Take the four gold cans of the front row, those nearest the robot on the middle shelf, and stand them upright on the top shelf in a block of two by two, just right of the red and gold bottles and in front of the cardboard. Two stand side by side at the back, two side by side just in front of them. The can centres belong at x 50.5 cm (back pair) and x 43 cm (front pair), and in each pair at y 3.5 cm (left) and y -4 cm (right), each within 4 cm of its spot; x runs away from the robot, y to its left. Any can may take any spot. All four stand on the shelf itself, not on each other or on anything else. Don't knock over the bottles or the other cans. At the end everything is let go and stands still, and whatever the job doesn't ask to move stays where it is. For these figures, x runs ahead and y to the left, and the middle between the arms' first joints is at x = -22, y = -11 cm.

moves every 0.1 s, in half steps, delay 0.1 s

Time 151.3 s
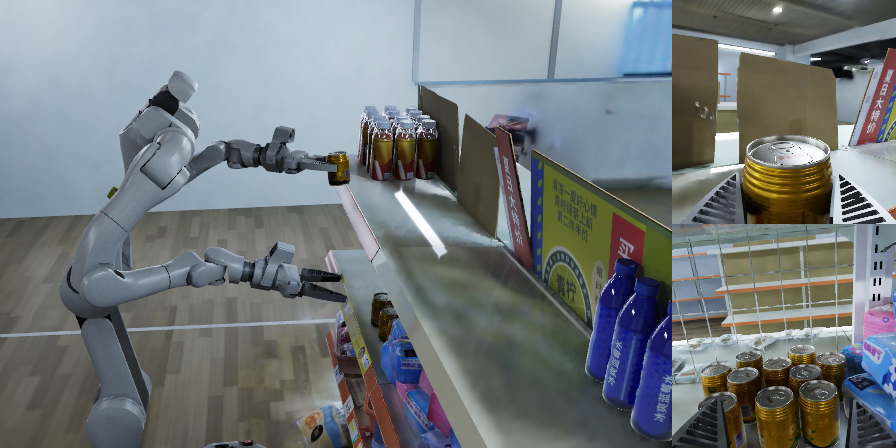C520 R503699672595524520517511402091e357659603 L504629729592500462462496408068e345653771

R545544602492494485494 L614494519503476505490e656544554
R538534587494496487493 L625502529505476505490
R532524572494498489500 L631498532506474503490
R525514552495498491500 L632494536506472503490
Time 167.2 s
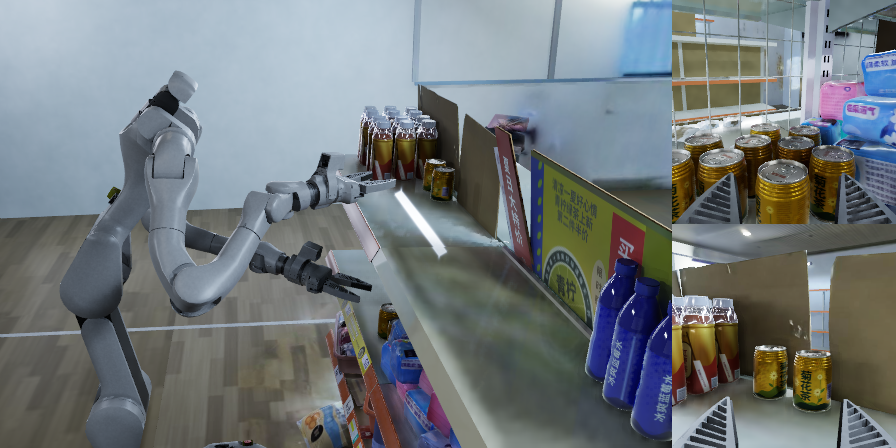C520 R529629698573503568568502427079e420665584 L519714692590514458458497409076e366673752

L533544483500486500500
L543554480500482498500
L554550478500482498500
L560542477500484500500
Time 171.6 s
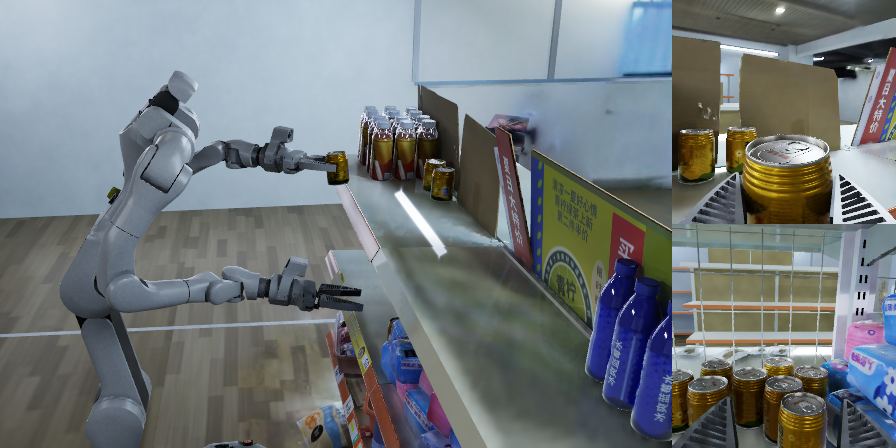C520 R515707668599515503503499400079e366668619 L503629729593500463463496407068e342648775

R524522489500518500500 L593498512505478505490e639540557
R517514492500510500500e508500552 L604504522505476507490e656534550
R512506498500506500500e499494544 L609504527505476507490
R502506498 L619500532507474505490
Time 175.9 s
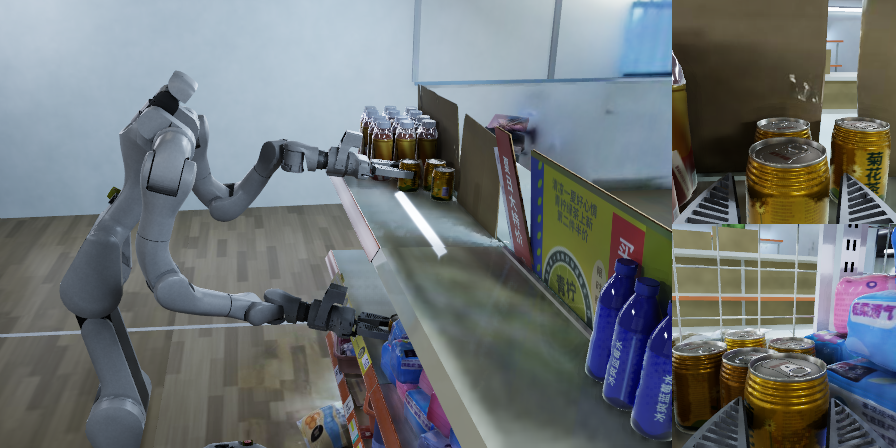C520 R540725664599515492492500400061e388675638 L551637742599514507507499400079e407665774

R450430511500492500490 L420496482502512498500
R439424515500486500490 L419498476501522496500e387488536
R434432520500470498490 L420500470501528494500
R436442525501460496490 L421504464499530492500
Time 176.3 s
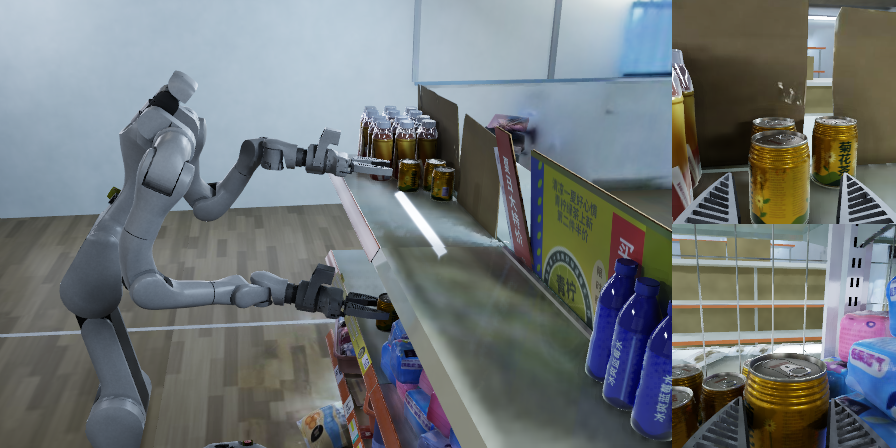C520 R531710668599514500500501400061e375672631 L535634739599510497497499400079e391665777

R432446522500458498490 L432508468499526494500
R429440528500456498490 L445512476500520498500
R427438527501454496490 L464508484502512498500
R427438531501454496490 L477504489502508498500
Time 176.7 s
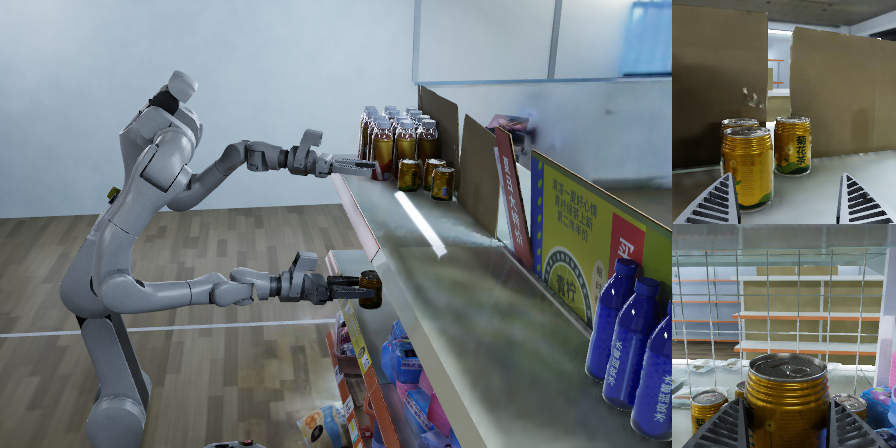C520 R518697673595511531531502405061e365666610 L523634734598506481481498402079e369658782

R426432533503456496490 L489502494
R428432534503456496490 L496500499
R435430531503454496490
R441428528503454496490
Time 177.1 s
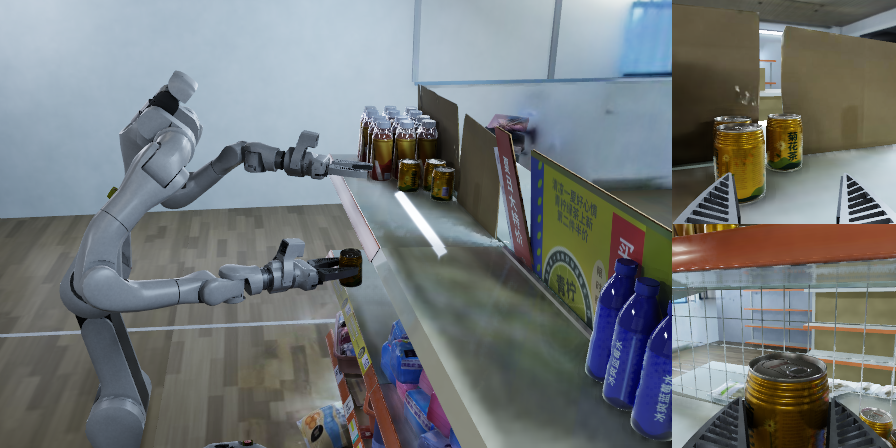C520 R505683679580508559559503419061e363658591 L521634733597506478478498402079e365656783

R448408525503468494490
R454388523503480494490
R467374517505490497490 Le500488512
R480368509505496497490 Le500488512
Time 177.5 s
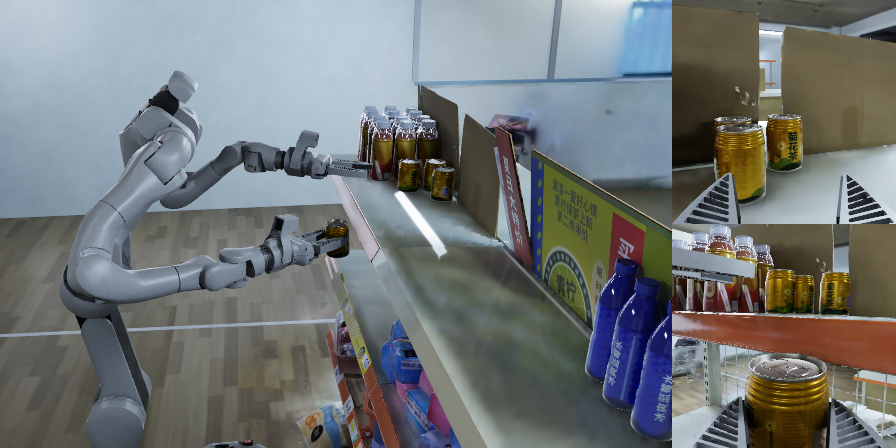C520 R497662683567503574574502433061e365651578 L521634733597505478478499402079e365656783

R495362507505500497490
R504364511505500497490
R529388523
R553410534501502496490
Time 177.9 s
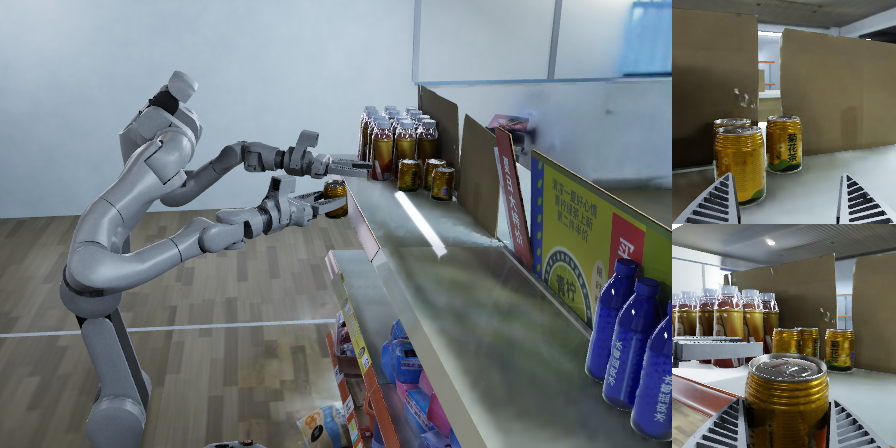C520 R497636685567500574574504433061e371650575 L521634733597505478478499402079e365655784

R567442538497506495490
R567462540494506497490e664538498
R577480540494504499490e665524505
R585490543492506499490 Le500488510
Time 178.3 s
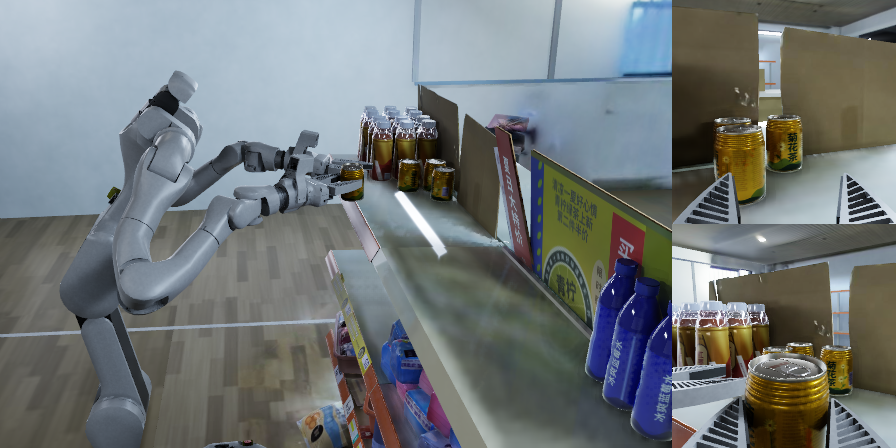C520 R509628693569503572572505431061e398661577 L521634733597505478478499402079e365655784

R600494545492508499490 Le500488512
R608488551494508499490
R623488555496508499490
R630490564496508501490
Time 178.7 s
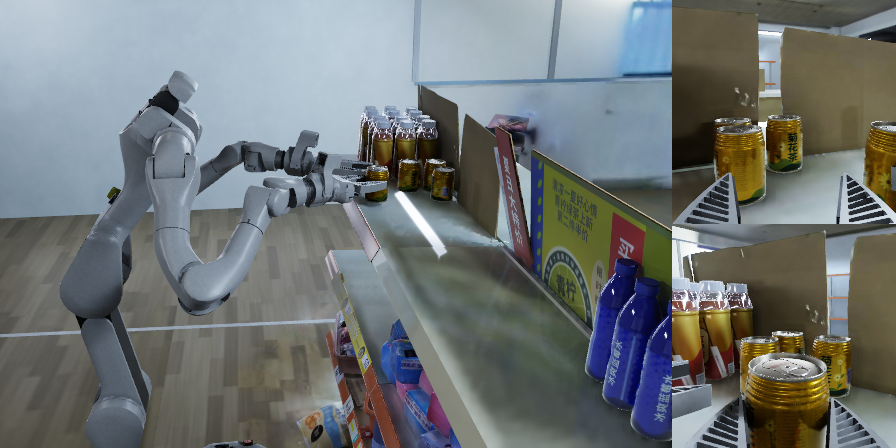C520 R527633705571510569569504428061e426665587 L521634733597505478478499402079e365653786

R618488552496510499490
R599482543496508499490
R572488531498506500490
R555488522498506500490
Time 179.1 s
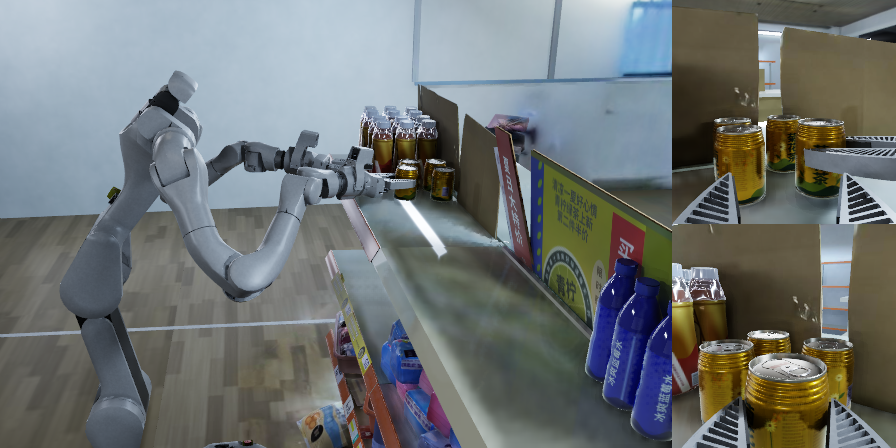C520 R547635716574514566566503425061e445665603 L521634733597505478478499402079e365653786

R534492513
R521490505 Le500488510
R512494500 Le500488510
R506494499
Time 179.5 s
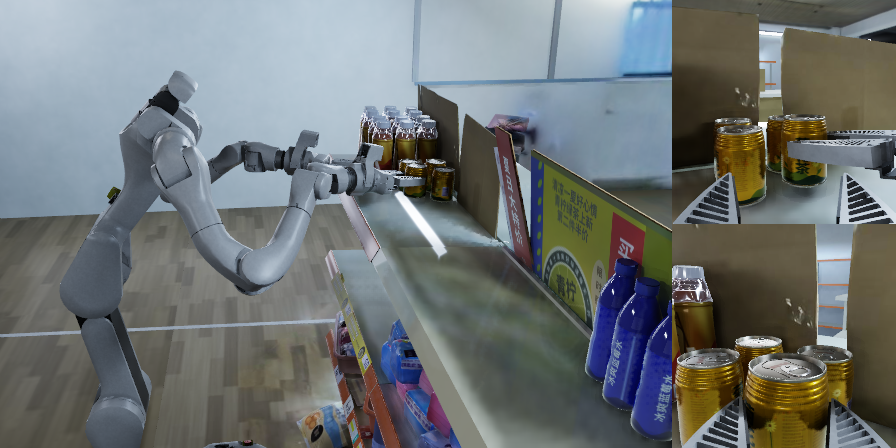C520 R553634719575515564565502424061e449664608 L521634733597505478478499402079e365652787

R504494501
R504494501
R504494499
R504492499
R502494498
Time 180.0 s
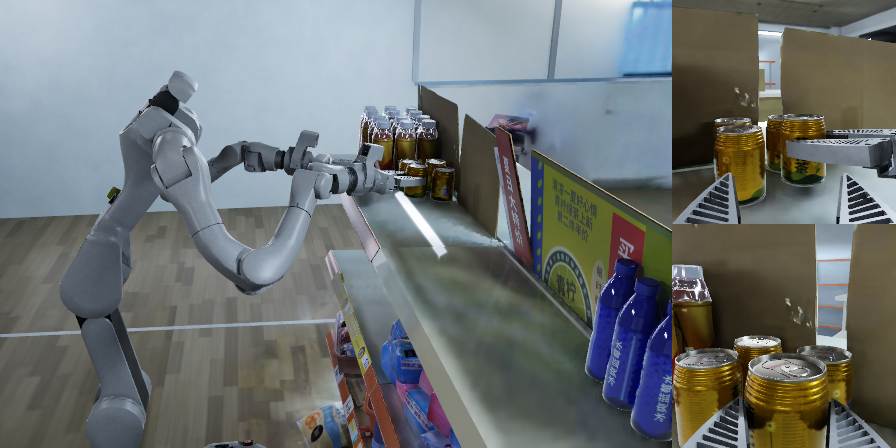C520 R553634719575515564565502424061e450664608 L521634733597505478478499402079e365652787

R502496498
R502496498
hold
R502504498
R500512498
R498518500
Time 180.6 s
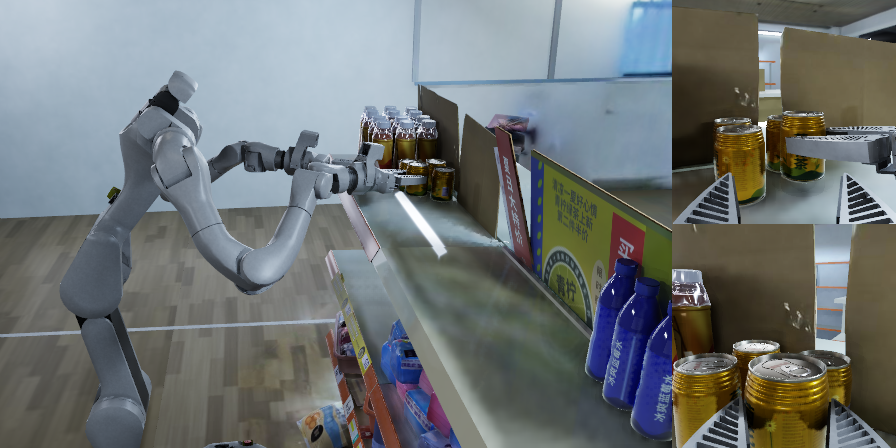C520 R554633719575514564565502424061e450664608 L521634733597505478478499402079e365652787

R498524502
R498518500
R498516500
R498514500
